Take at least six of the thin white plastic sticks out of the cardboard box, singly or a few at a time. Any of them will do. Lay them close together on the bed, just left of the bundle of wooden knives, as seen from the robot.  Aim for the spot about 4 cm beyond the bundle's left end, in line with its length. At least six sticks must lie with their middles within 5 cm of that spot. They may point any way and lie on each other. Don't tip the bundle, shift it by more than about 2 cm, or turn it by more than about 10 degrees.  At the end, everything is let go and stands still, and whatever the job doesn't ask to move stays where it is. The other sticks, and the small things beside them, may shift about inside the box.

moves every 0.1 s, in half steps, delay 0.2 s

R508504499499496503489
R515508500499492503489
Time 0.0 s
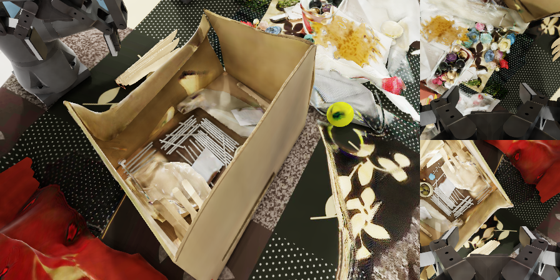C563 R457576319499600499400499491085 L544575414501600497401500488085

R537520501498480507478
R556532501495470510479
R589550502495454515478
R615564502493444520479
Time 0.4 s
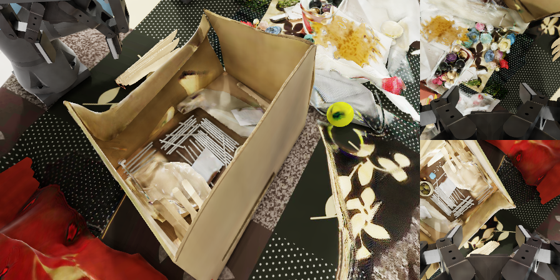C563 R460577319497600498401497487074 L544575414501600497401500488085

R636586502492434523478
R650602503491430525479
R646626505490432523488
R640644507492434523489
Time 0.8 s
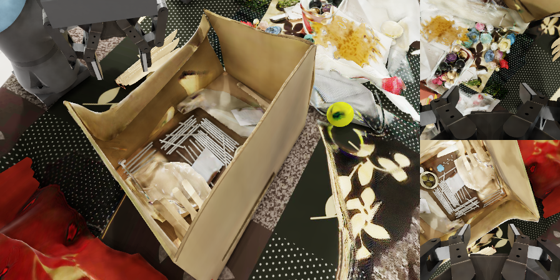C563 R474586319490599494407488464053 L544575414501600497401500488085

R621664506493444520500
R600678508494452517500
R572686508496468512500
R550686506498480507500
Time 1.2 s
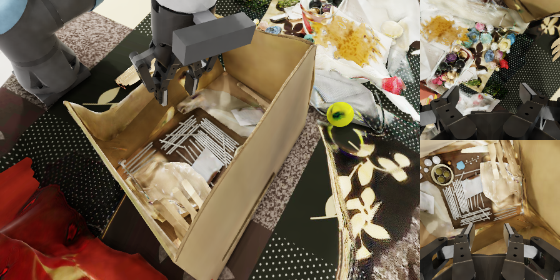C563 R490603319484598486421479442042 L544575414501600497401500488085

R528674506500488504500
R513660506501494502500
R505634507
R498614507
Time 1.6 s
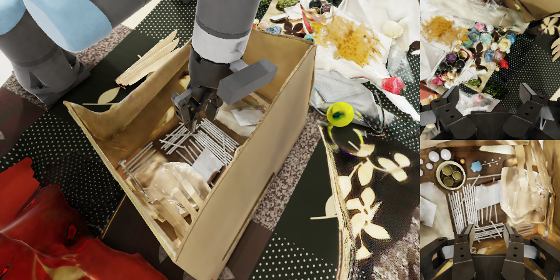C563 R497624319483597484427476436042 L544575414501600497401500488085

R496586506
R496566506
R496544506
R496528506
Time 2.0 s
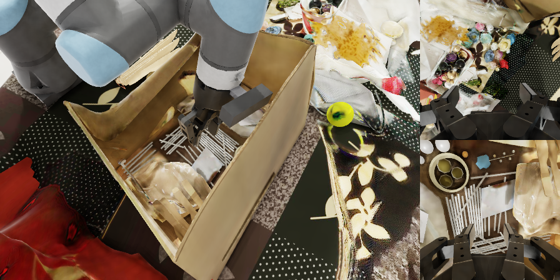C563 R497636319483597484427476436042 L544575414501600497401500488085

R496516506
R495510504
R497506503
R497504503
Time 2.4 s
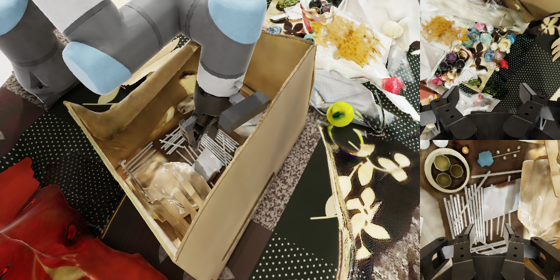C563 R497639319483597484427476436042 L544575414501600497401500488085

hold
hold
hold
hold
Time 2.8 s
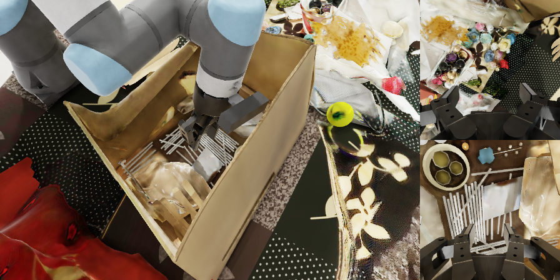C563 R496640320482597484427476435042 L544575414501600497401500488085

hold
R500506500
R500512500
R500518500
R500522500
R500522500
R500518500
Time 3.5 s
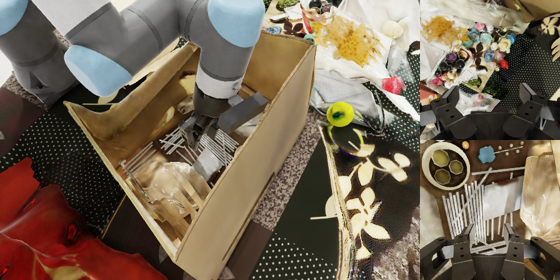C563 R496641320482597484427476435042 L544575414501600497401500488085

R501514502
R503510501
R503508503
R504506505502502499500
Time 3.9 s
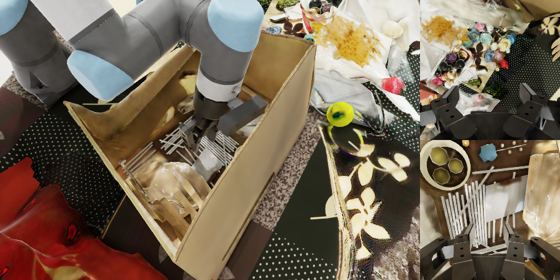C563 R496643320482597484428476435042 L544575414501600497401500488085

R504506505506502493500
R505506507509502490500
R504508505513502484500
R502506506516500481500
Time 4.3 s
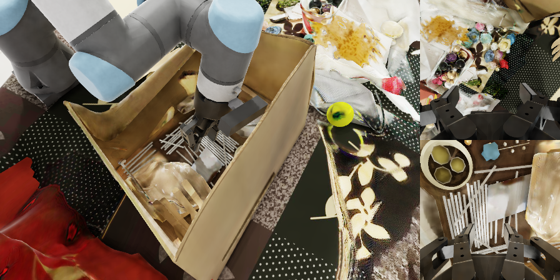C563 R497644321483598486427478435042 L544575414501600497401500488085

R501506504517500478500
R501506502519500477500
R500504500517500478500
R500504500516500481500
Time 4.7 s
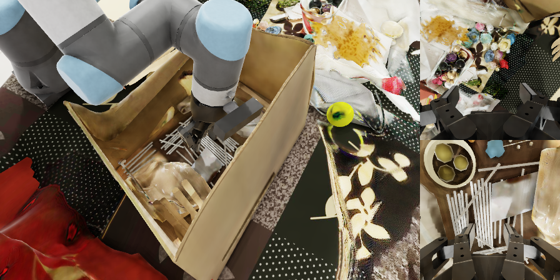C563 R497645322491599493426488434042 L544575414501600497401500488085

R500502500511500485500
R502500499508502488500
R502498499504502494500
hold
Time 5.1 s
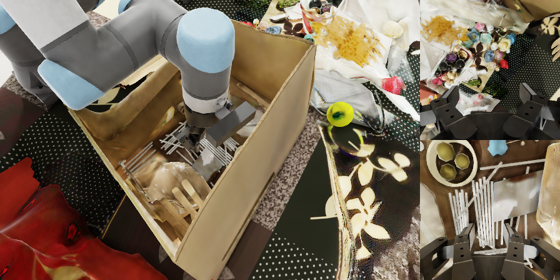C563 R497646322498600499425498433042 L544575414501600497401500488085

R501496497
hold
hold
hold
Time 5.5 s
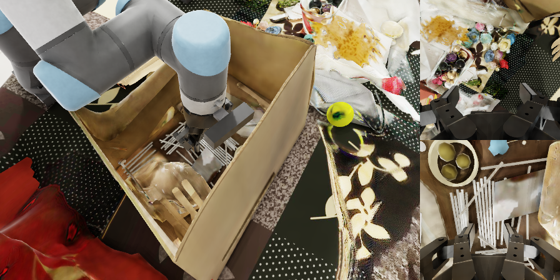C563 R497646322499600500425500434042 L544575414501600497401500488085

hold
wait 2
R499500496500500500491
R496500495500500500491
R493500492500500500481
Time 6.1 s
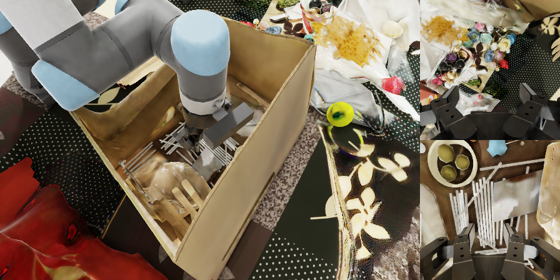C563 R497645322500600500425500434042 L544575414501600497401500488085

R490500491500498500481
R490500491500498500489
R491502493500498500490
R492502497
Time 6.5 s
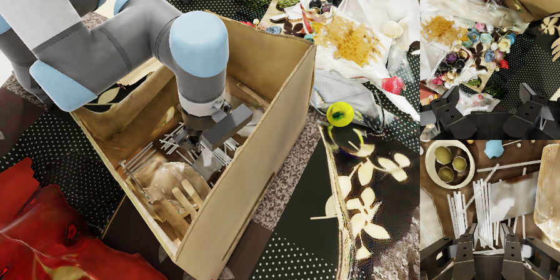C563 R497645321500600500425500434023 L544575414501600497401500488085

R493502498
R496498500
R496492501
R497480503
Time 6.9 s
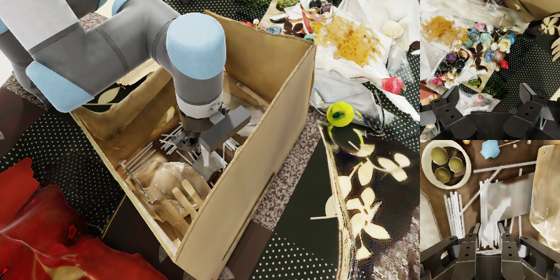C563 R496645320500600500425500434023 L544575414501600497401500488085

R497468503
R499448503
R500430500
R500420500
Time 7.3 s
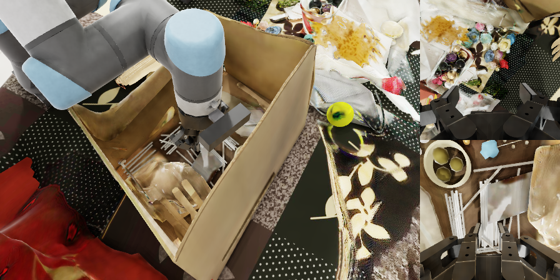C563 R496642320500600500425500434023 L544575414501600497401500488085

R500414500
R500426500
R500440500
R500460500
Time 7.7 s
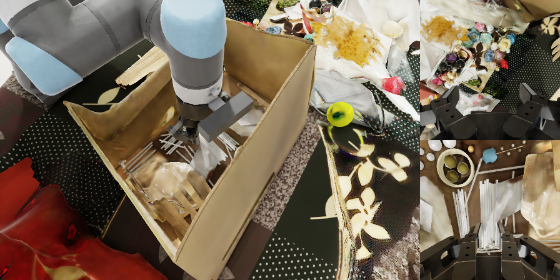C563 R496633320500600500425500434023 L544575414501600497401500488085

R500478500
R500488500
R500494500
hold
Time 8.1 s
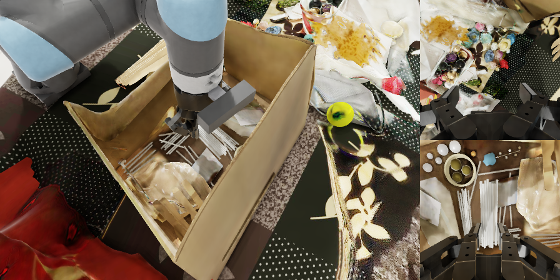C563 R496628320500600500425500434023 L544575414501600497401500488085

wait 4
R501492502
R501482502
R500454506
R499428509
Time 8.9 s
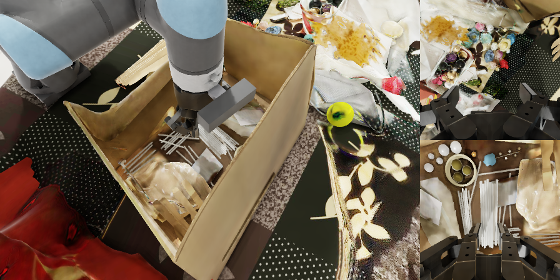C563 R496627320500600500425500434023 L544575414501600497401500488085

R498388522
R498354533
R493330565
R492316594
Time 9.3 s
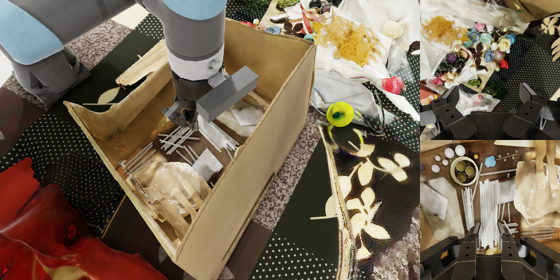C563 R495618322500600500425500434023 L544575414501600497401500488085

R487332636500498500500
R483352670
R478392702500496500500
R476426722
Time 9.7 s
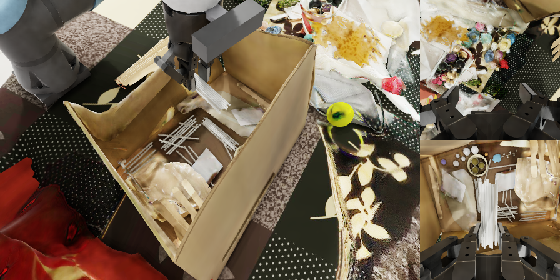C563 R495597334500600500425500433023 L544575414501600497401500488085

R474458734500494500500
R472478741
R471500743500494500500
R472516745
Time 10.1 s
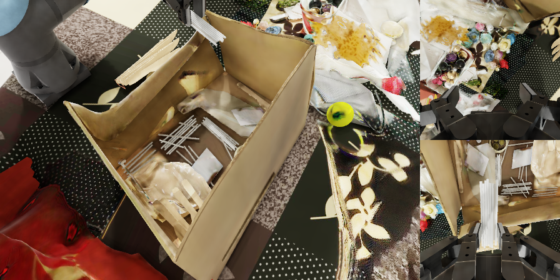C563 R492587360500600500427500432023 L544575414501600497401500488085

R471548737500494500500
R472576728
R475620699
R477656672501496502500
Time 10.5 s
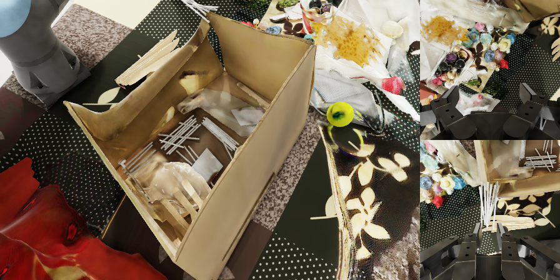C563 R490590389500600500428500430023 L544575414501600497401500488085

R481686637
R482704608
R484702575
R486692553
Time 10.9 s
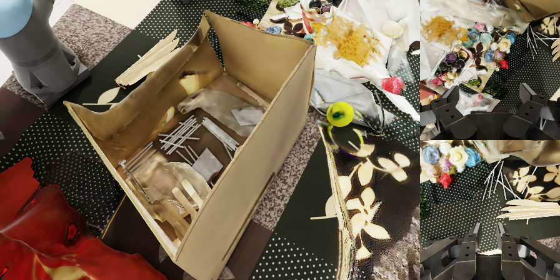C563 R488608409500600500429500429023 L544575414501600497401500488085

R488666530
R490644519
R491610510
R491582506
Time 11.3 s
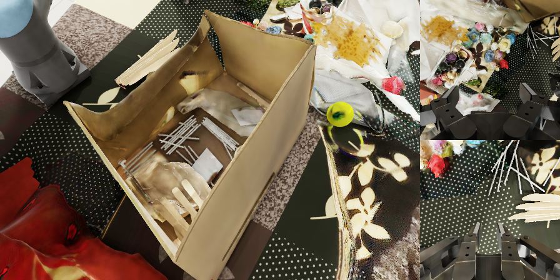C563 R487630414500600500430500429023 L544575414501600497401500488085

R493554505
R493534503
R494520502
R494512502
